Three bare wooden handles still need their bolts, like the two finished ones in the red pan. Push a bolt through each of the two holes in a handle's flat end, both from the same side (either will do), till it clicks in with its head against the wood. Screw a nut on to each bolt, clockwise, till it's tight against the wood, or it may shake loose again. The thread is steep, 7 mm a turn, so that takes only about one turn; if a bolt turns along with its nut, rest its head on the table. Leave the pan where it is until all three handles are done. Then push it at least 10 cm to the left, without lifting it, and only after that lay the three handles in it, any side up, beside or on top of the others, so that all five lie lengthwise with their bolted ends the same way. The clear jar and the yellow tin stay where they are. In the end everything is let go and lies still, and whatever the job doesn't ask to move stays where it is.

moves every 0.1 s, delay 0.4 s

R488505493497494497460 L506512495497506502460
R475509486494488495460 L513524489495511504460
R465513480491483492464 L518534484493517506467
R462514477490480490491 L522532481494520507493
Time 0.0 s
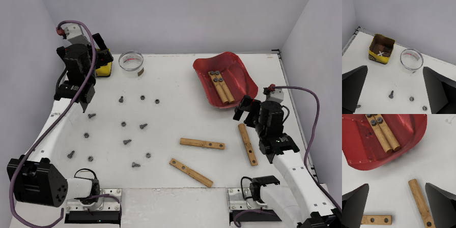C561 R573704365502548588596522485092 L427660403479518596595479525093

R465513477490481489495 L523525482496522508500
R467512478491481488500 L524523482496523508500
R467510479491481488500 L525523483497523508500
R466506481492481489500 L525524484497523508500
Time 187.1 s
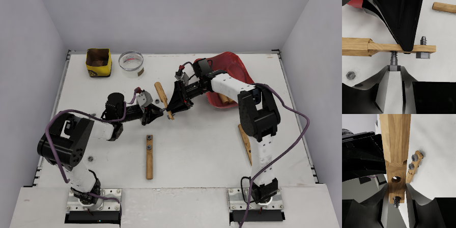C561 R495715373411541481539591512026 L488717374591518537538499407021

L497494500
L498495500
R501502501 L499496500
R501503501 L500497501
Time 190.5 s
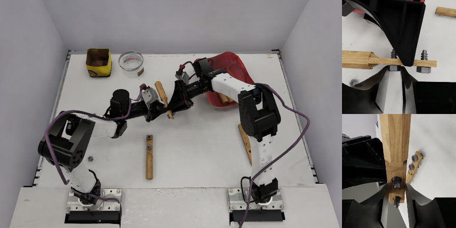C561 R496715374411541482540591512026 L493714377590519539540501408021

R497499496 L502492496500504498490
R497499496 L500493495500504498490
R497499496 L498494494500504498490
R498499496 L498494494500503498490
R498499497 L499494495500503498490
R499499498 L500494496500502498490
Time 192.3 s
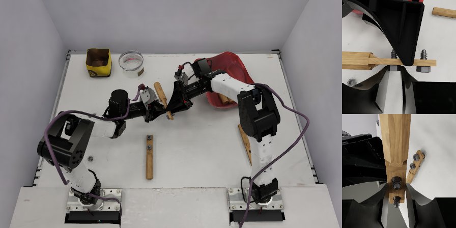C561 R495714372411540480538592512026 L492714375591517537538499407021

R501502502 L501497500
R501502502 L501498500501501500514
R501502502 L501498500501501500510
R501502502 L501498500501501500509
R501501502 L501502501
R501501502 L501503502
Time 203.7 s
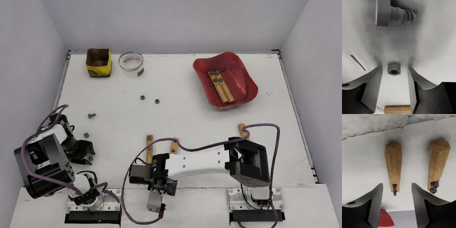C561 R493732315505598519402501521047 L412747331499600500518500598043

R501512496505500498500
R502511497504499497500
R503510499504499497500
R504507501503499497500
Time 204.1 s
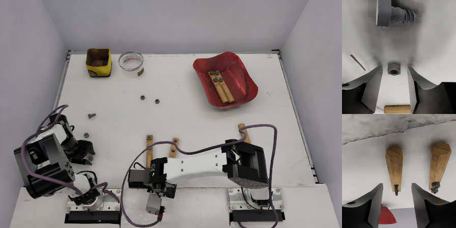C561 R493733314506597522403501522047 L412747331499600500517500598043

R504506501503499497500
R505506501503499497500
R505506501503499497500
R505505501502499497500
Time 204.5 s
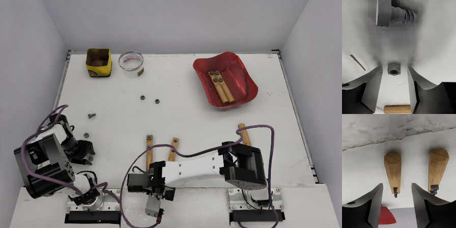C561 R492735313506597523403500522047 L412747331499600500517500598043

R503503500
hold
hold
hold
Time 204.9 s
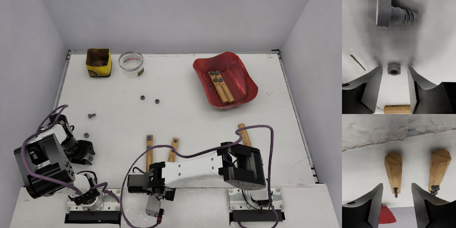C561 R493736313507597525402502522047 L412747331499600500517500598043

hold
hold
R501505500 L500501500499500500460
R502510499 L500501500499500500460
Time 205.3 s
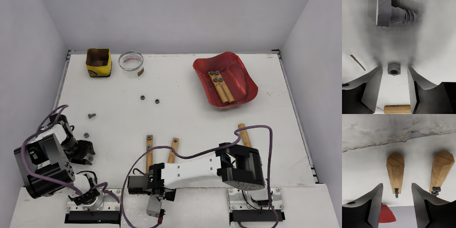C561 R493736314508596525402502522047 L412747331499600500517500598043

R502510499 L500501498499501500470
R501512499 L500501495498501500482
R498511500 L500501495498501500482
R497511500 L500501496498501500482
R497508500 L500501496
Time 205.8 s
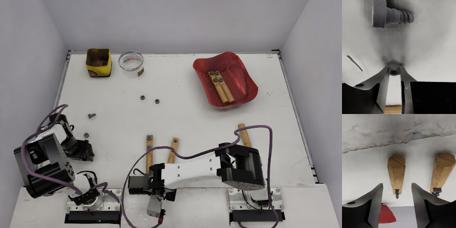C561 R495738313509596525402503522047 L412747332500600501516499599019

R497508500 L500501496
R498508500 L500501496
R498510500 L500501496
R499510500 L500501496
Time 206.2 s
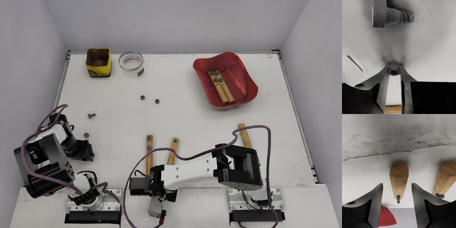C561 R495741313509596525402503522047 L412747332500600501516499599019

R498507500 L500501495
R498504500 L500501496
R498501500 L500501495
R498501500 L500501496
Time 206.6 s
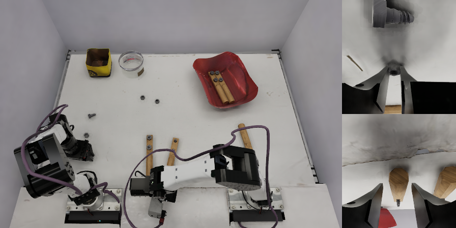C561 R495743313509596525402503522047 L412747332500600501516499599019

L500501496
L500501496
L500501495
L500501495
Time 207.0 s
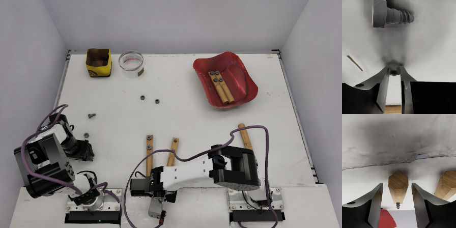C561 R494744313509596525402503522047 L412747332500600501516499599019

L500501496
L500501496
L500501496
R501500500500501500460 L500486496
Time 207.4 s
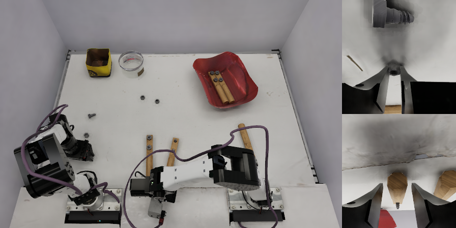C561 R494744313508596525402502522047 L412747332500600501516499599019

R501500500500501500460 L501472496
R501500500500501500464 L510462498
R501500500500501500474 L517454505
R501500500500501500474 L528459507500503501490
R501500500500501500474 L537466504
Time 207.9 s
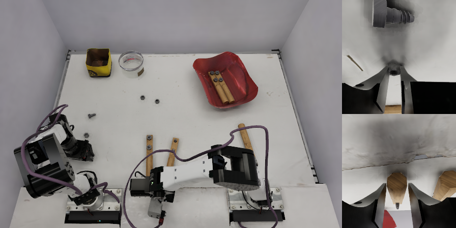C561 R494744313508596525402502522027 L413745331501600499516501599019

L541474503498501500490
L542478504
L543482508500498501490
L542485511501497501490
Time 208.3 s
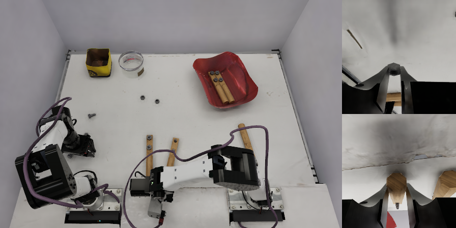C561 R494744313508596525402502522027 L419735334500600500521500598019

L543488513501497501490
L542491513501497501490
R500502500 L543492513501497501490
R500503500 L543492514502497501490
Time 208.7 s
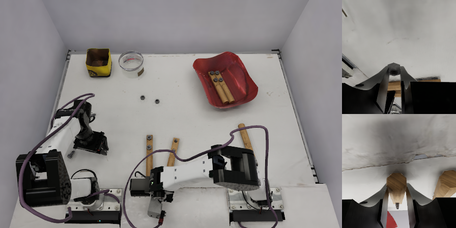C561 R494744313508596525403502522027 L433732335500600498526502597019

R500503500 L544492516503497501490
R500503500 L544492517503497500490
R500503500 L545492518504498500490
R500503500 L546492519504498499490
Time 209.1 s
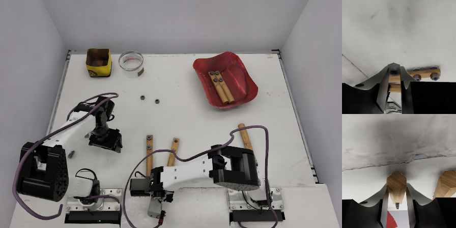C561 R494744313508596526403502523027 L447732337499600496528504596019

R500503500 L548492519504499499490
R500503500 L548492519504499499490
R500503500 L549491518504499499490
R500503500 L549491517504500499490
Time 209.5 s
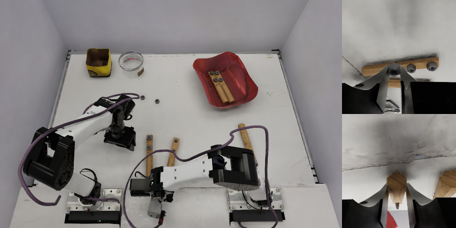C561 R494744313508596526403502523027 L460732339498600495529505596019

R500503500 L548491517504500499490
R501502500 L547492515503500499490
R501502500 L546493513502500499490
R501502500 L543493511502501500490
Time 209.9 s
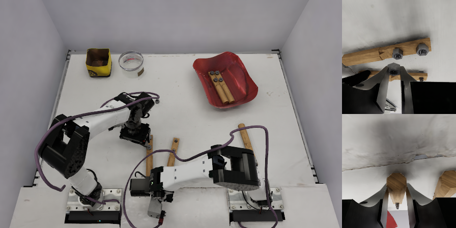C561 R494744313508596526403502523027 L475732344498600496530504595019

R501502500 L531493506
R501503500 L526493504
R501503500 L521493503
R501502500 L521493504500501501490
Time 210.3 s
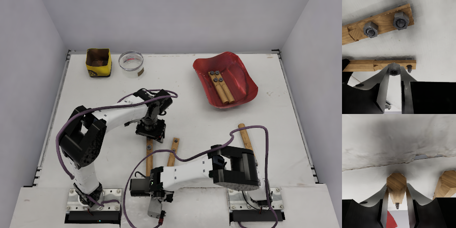C561 R494744313508596526403502523027 L489733348499600498531502595019

R502502500 L520494503
R502502500 L513493500
R502503500 L507496499
R501503500 L504498498
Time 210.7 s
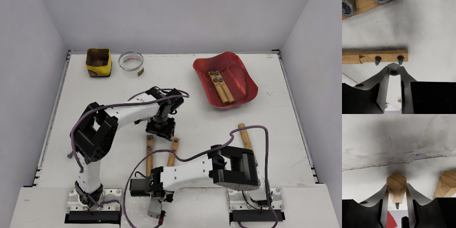C561 R494744313508596526403502523027 L497733350499600499531502595019

R502502500 L504500499
R502502500 L504502499
R502502500 L505503499
R501503500 L506504500
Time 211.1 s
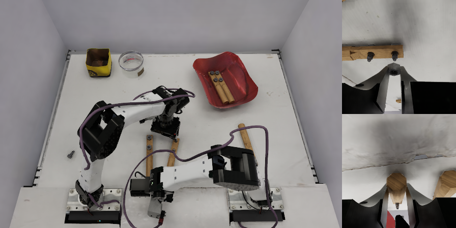C561 R494744313508596526403502522027 L500734351499600498532502595019

R501503500 L506503500
R501502500 L505501499
R502502500 L503499498
R501502500 L503498498
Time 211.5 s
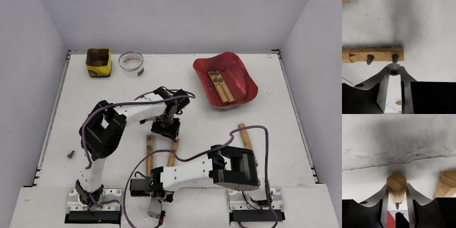C561 R494744313508596526403502522027 L500736351498600497532503595019

R501502500 L502498498
R501502500 L502498498
R501503500 L502498498
R501502500 L501498499
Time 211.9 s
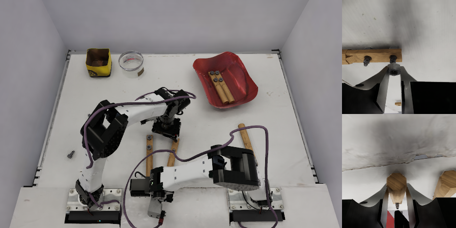C561 R494744313508596526403502522027 L501737351498600498532503595019

R501502500 L500498500
R501502500 L499498501
R501502500 L499498501
R501503500 L500498500
R501502500 L500498500
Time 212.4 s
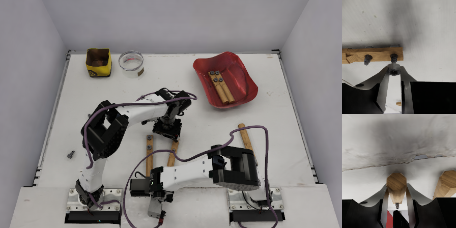C561 R494744313508596526403502522027 L502737351498600498533502594019

R501502500 L500498500
R501502500 L500498500
R501502500 L500498500
R501502500
R501503500
R501503500
R501502500
R502502500
R502502500
R501502500
R501503500
R501503500
R501502500
R501502500
R501502500
R501503500
R501502500
R501502500 L499503498
R501502500 L499505497
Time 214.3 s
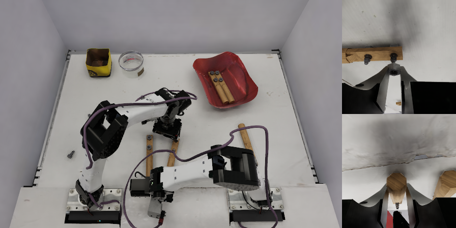C561 R494744313508596526403502522027 L501736351498600499533502595019

R501502500 L500507498
R501502500 L503507501
R501502500 L505505503
R501502500 L505504502
R501503500 L504504501
R501502500 L503504501
R501503500 L503504500
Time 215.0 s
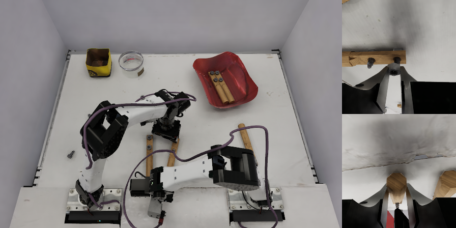C561 R494744313508596526403502522027 L501738350498600498533503594019

R501503500 L503504500
R502503500 L502504500
R502502500 L501504500
R501502500 L500504500
R501502500 L500504500
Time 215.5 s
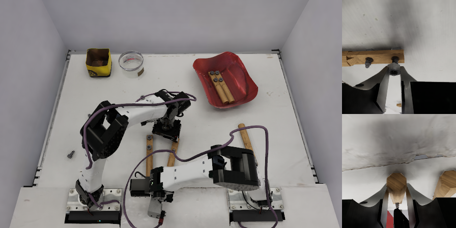C561 R494744313508596526403502522027 L501738350498600499533502594019

R502503500 L499503500
R501502500 L499503500
R501502500 L499503499
R501502500 L499503499
